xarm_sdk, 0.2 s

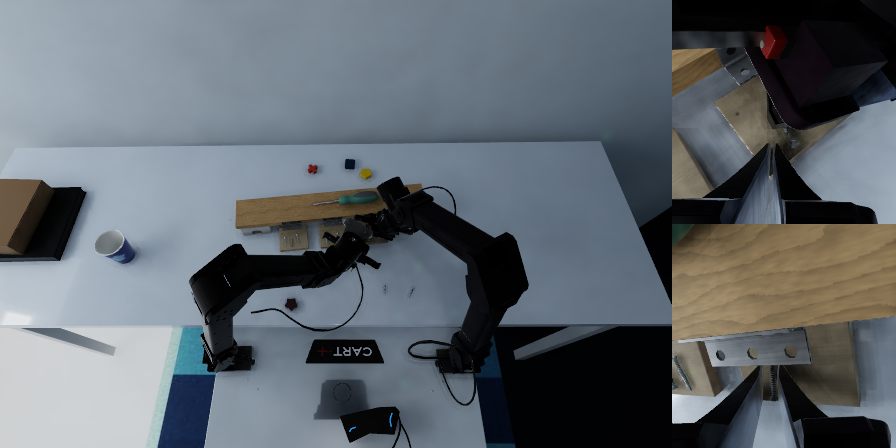R 329 -79 26, 17 39 -91, -6 -91 -40, 11. L 308 -53 21, 68 -44 -59, -55 -83 -2, 3. Camera -145 6 933, 49 1 -87, 1 -100 -1
right.set_servo_cartesian([329.2, -78.8, 25.7, -156.2, -7.8, -7.2])
right.set_gripper_position(108)
left.set_servo_cartesian([308.5, -52.9, 20.9, -178.0, -54.0, -35.3])
left.set_gripper_position(27)

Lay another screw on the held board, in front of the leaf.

right.set_servo_cartesian([326.5, -81.5, 40.9, -156.6, -7.9, -7.5])
right.set_gripper_position(121)
left.set_gripper_position(15)
